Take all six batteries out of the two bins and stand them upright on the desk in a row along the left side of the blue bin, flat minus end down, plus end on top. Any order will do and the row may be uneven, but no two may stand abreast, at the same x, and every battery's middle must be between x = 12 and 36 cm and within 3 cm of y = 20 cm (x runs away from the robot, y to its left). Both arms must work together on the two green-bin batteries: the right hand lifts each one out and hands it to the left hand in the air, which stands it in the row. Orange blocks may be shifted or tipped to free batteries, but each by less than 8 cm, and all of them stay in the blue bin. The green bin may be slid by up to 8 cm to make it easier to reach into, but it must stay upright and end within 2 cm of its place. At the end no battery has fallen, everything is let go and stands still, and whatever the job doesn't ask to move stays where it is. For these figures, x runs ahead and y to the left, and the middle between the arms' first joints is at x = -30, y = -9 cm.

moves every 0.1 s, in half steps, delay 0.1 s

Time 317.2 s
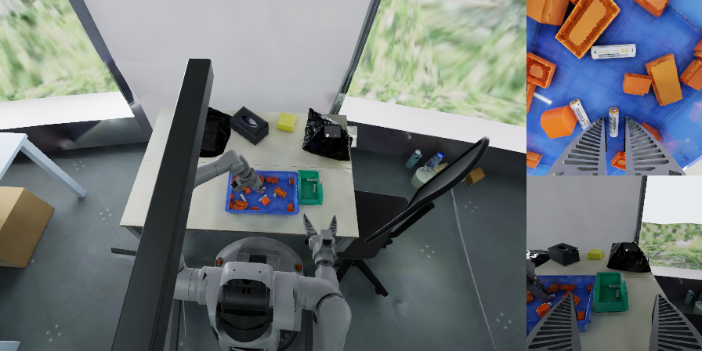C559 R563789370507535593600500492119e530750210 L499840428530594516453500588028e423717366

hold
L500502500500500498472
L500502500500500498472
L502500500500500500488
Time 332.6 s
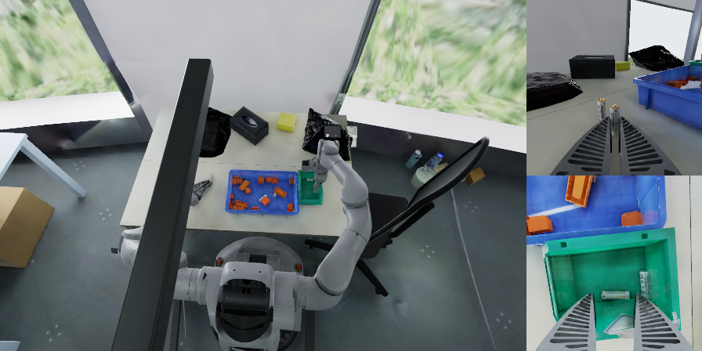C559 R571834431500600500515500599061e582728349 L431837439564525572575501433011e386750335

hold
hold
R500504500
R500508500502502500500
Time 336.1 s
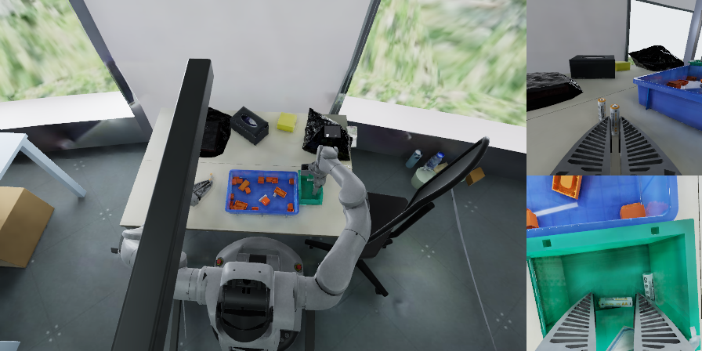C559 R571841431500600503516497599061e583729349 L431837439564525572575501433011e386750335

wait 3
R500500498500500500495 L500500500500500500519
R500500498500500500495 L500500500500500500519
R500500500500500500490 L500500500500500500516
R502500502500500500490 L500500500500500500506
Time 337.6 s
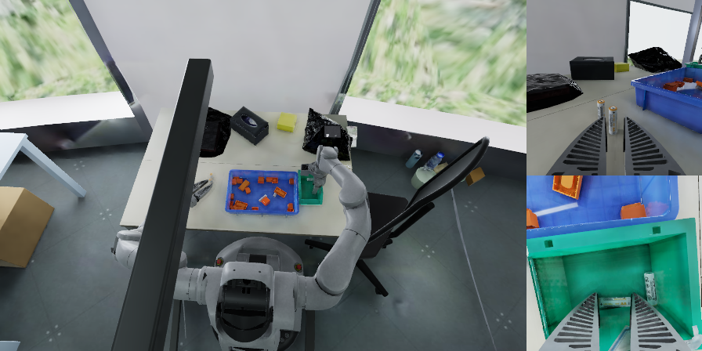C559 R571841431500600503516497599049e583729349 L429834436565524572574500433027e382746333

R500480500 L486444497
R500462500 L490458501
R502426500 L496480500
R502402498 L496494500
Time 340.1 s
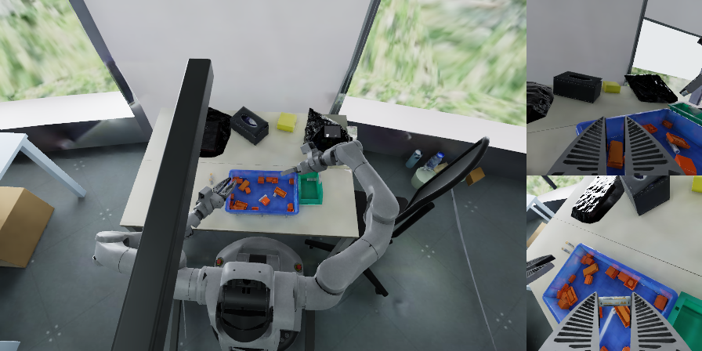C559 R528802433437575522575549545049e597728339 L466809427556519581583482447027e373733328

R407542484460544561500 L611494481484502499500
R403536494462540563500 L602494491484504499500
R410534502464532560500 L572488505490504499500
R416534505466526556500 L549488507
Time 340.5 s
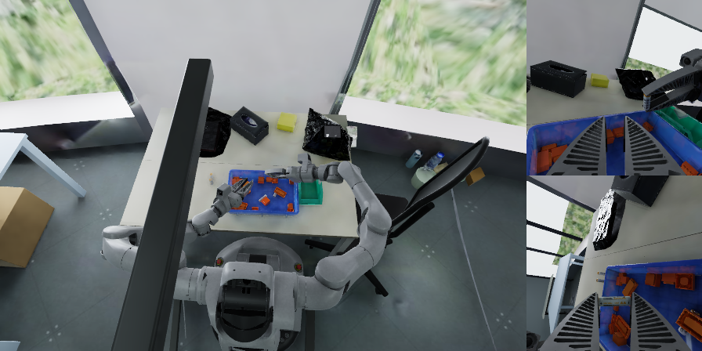C559 R507805432416547528551586507049e594746333 L487807425557528578582476449027e376734332

R438524506477518540500 L520494507
R462520502485508523500 L508496503
R484506503495504510500 L498500504
R492502499e490512497 L498498504
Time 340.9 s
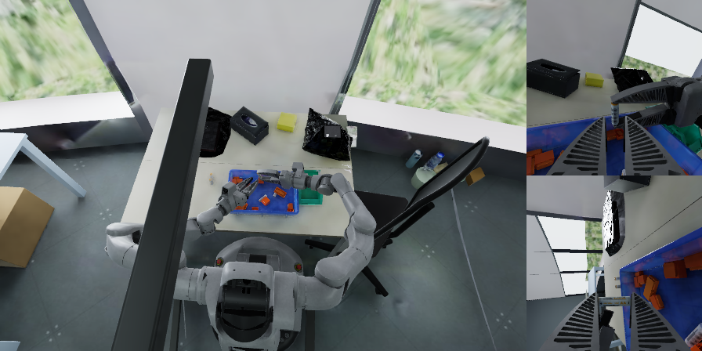C559 R496809433410530532528595489049e586756333 L491806425558528577582475448027e378734335

Re496510496 L498498504
R498506494 L498498504
R500506496
hold
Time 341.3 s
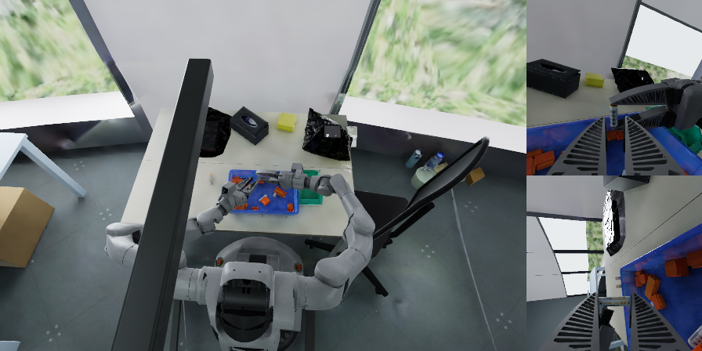C559 R496809433410529532527596489049e585757333 L491806425558528577582475448027e378734335

hold
hold
hold
L509504513
L520508527
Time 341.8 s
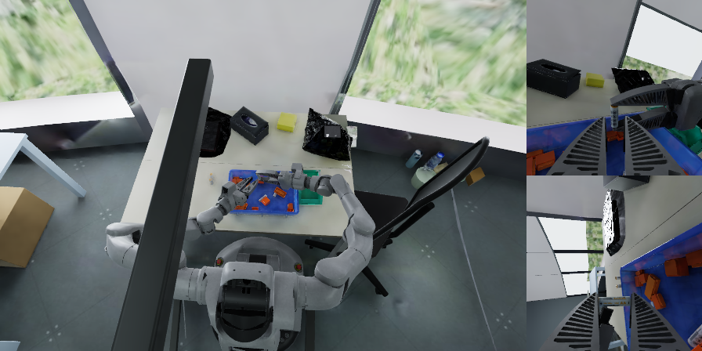C559 R496809432410529532527596489049e585757333 L491806426557528577582475448027e379735335

L526508530
L526508526
L519506521
L515506515
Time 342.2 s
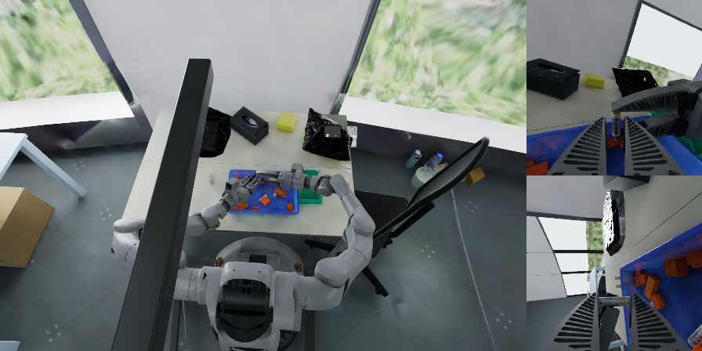C559 R496809432410530532527596489049e585757333 L495808432557528577582475448027e382736339

L509502507498500500473
L506500500498500500473
L500500500500500500488
L500500500500500500488
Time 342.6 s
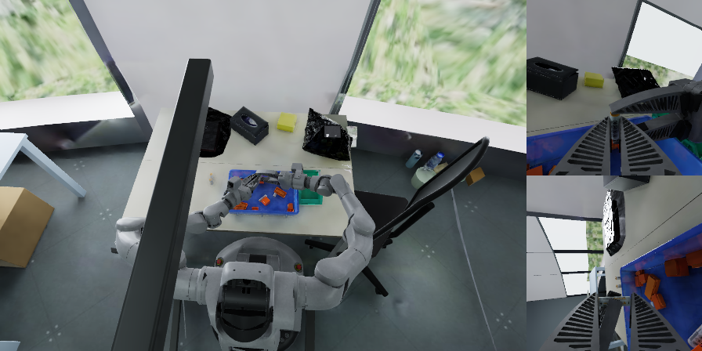C559 R496809433410529532527596489049e585757333 L496809433557529577582475448012e384737341

L500500500500500500488
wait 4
R500500500500500500514
R500500500500500500514
R500500500500500500510
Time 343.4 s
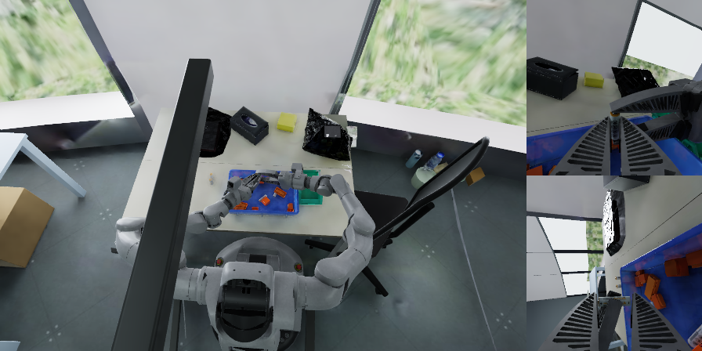C559 R496809433410529532527596489055e585757333 L496809433557529577582475448012e384737341

hold
hold
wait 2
R520494495
R539486487502500498500
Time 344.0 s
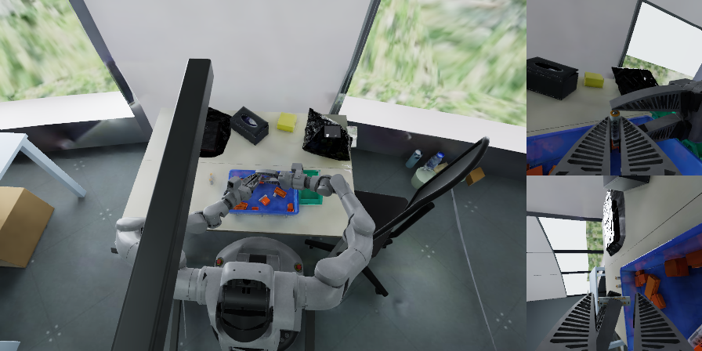C559 R496809432410530532527595489060e586757332 L496809433557529577582475448012e383736340

R554476494515498485465 L465496480500504502490
R562474504528496470465 L427492463498506504490
R572464527543490453482 L389492465497506508490
R575460541552484438500 L372490472499508508490
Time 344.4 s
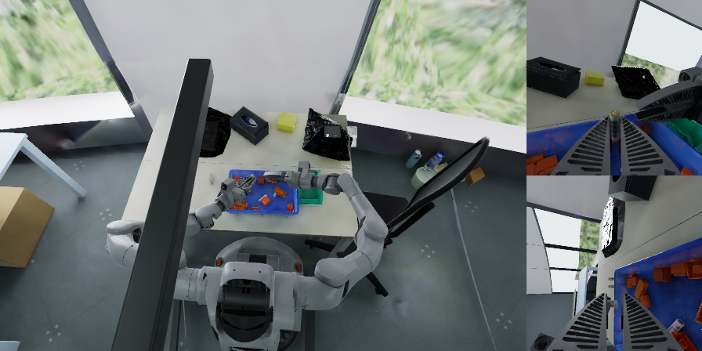C559 R507807431415539534543590503022e594752329 L488807428560530574580475446012e377732334

R579454551554474432500 L371494488499506508490
R583456549552468430500 L378500498499504508490
R586468530544460431500e504446528 L396504505503504508490
R589480514537456429500e503452520 L408508508503502508490
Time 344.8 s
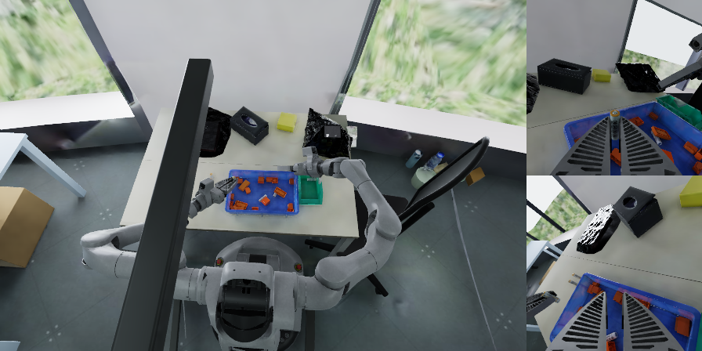C559 R526802440435565538575551542024e600739331 L465806425562533571578479441012e368721322

R590496498533450430500 L413514512505504508490
R587508484530446432500 L408484540515506509490
R587514480526444432500 L401502551517504511490
R585522474524442430500 L402548530513506511490
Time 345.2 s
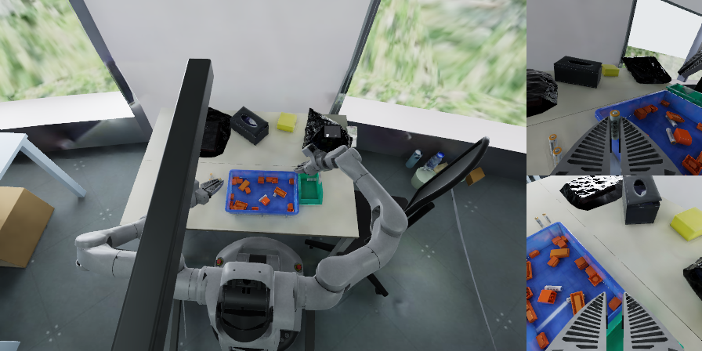C559 R547805440462585536565497576024e603731331 L447811427562535570577485438012e368718321

R579536475520442433500 L421590515511508513490
R571550477516444433500 L442608508511508513490
R550564493510454445500e500516496 L476598498507506510490
R528574506505466460500e486530507 L493584492505504508490
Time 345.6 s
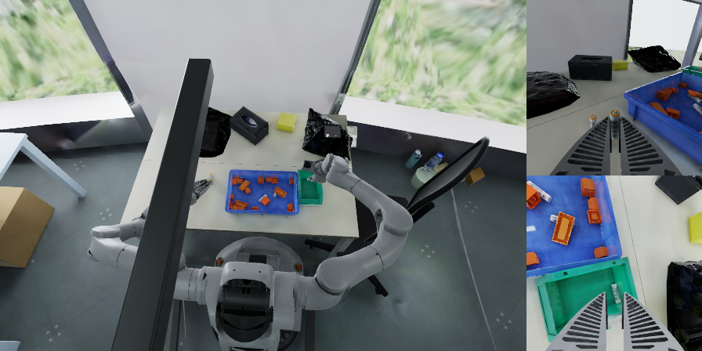C559 R565815436493592539520463591024e606728328 L431826432562534570576498435012e373727330

R509588509501482480500 L504552494
R499582516497492492500 L503534492
R499558516 L504516496
R497540508 L502508496
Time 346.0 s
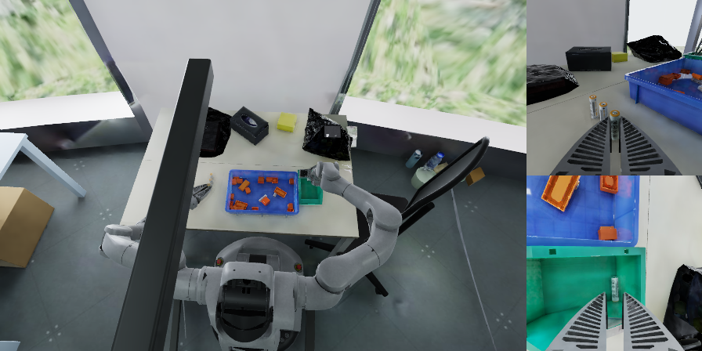C559 R568829440501591541504459591024e603733331 L431836432562535570575501434012e378735334

R498522502
R498510498
R500504498
R500504498
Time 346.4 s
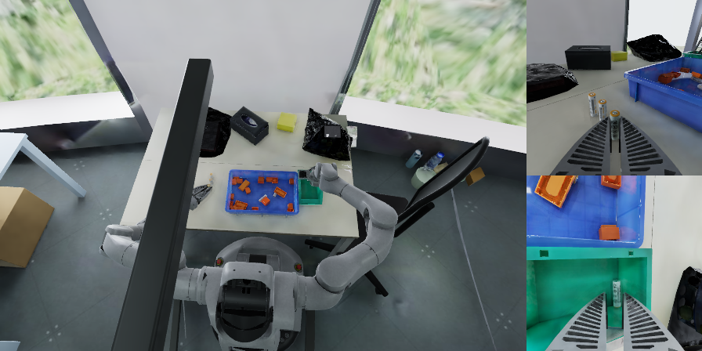C559 R568832441501592540503460591024e601735332 L431836431562535570575500434012e378736334

R500504498
R500504498
R500504498
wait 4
R498510506500498500492
R499518510500496500492
R499514508500498500495
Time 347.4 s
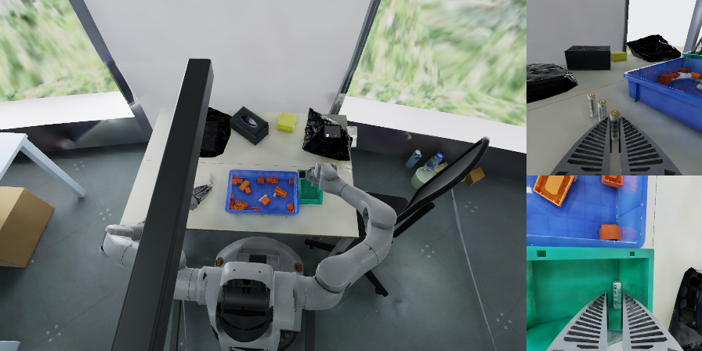C559 R568834442501592540503460592018e600735332 L431836431562535570575500433012e378736334

R499514508500498500500
R497514510
R497512508500496500500
R498510504
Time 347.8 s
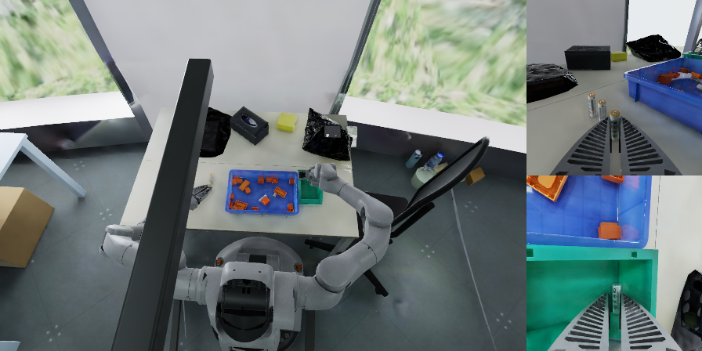C559 R567837443500592540501460592015e599737333 L431836431562535570575500433012e378736334

R500510502
R500512502
R500512502
R500512500
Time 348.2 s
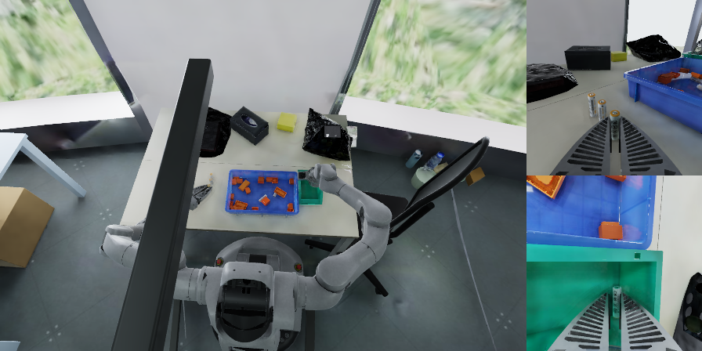C559 R567839444500592540500460592015e598738334 L431836431562535570575500433012e378736334

R500508498
R500506494
R502506494
R502506494
R500506494
R500506494
R502506494
R502506494
R501504490
R501502484496502500500
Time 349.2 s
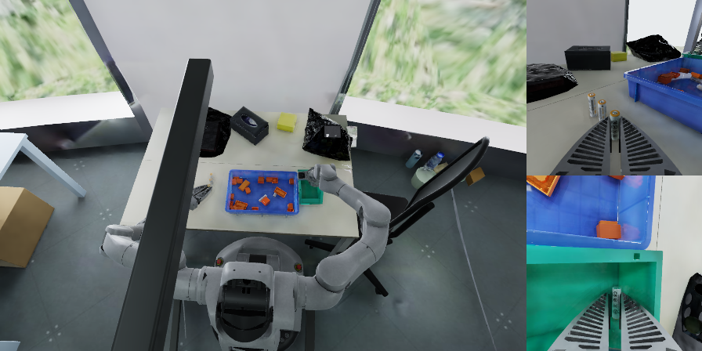C559 R567839445500591541500459591015e598738334 L431836431562535570575500433012e378736334

R501502478486502501500
R500502472478500499500
R498502474472500500500
R496502474472500502500
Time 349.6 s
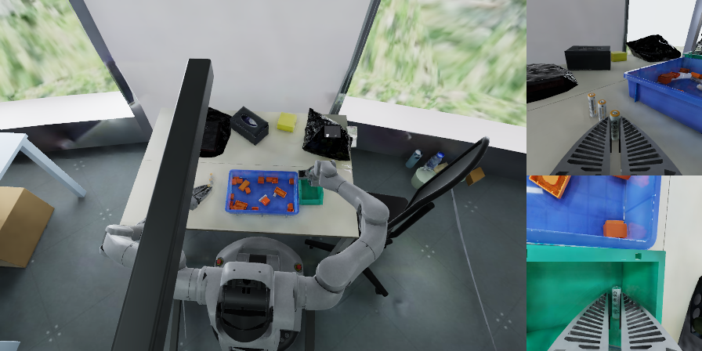C559 R568839442500595532500468595016e596737336 L431836431562535570575500433012e378736334

R495502482482500501500
R495502490486500501511
R495502492486500501511
R492500495490500501507
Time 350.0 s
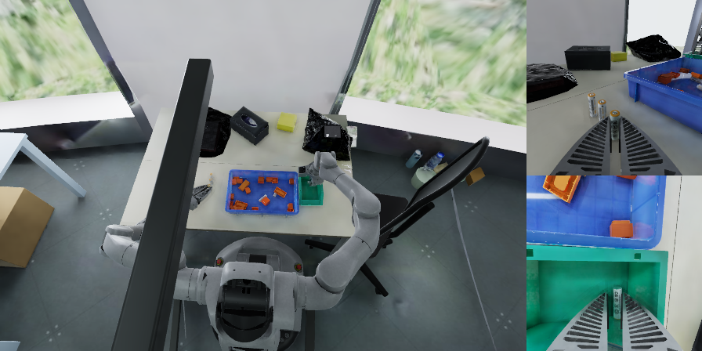C559 R568840439500598520500480598022e590736342 L431836431562535570575500433012e378736334

R486496501
R486496501
R490502499
R494506498
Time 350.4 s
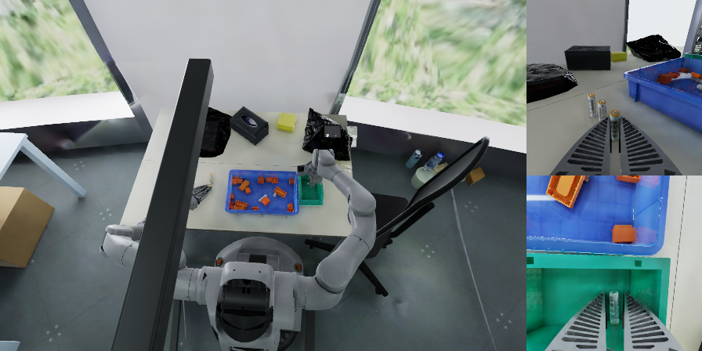C559 R566840439500598517500483598025e587736344 L431836431562535570575500433012e378736334

R498506498
R498502498
hold
hold
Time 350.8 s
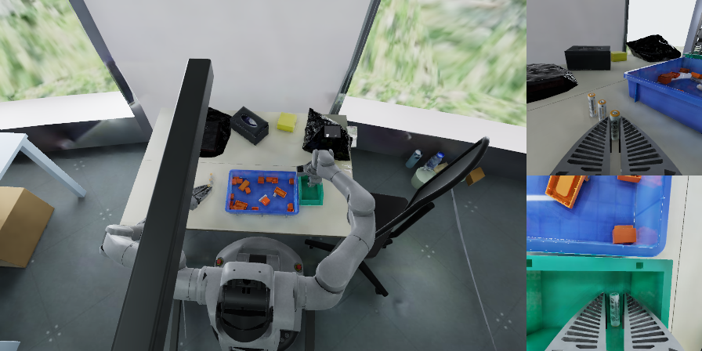C559 R566841439500599517500483599025e587737344 L431836431562535570575500433012e378736334

hold
R498500498500500500475 L500500500500500500518
R498500498500500500475 L500500500500500500518
R500500500500502500489 L500500500500500500516
R500500500500502500489 L500500500500500500506
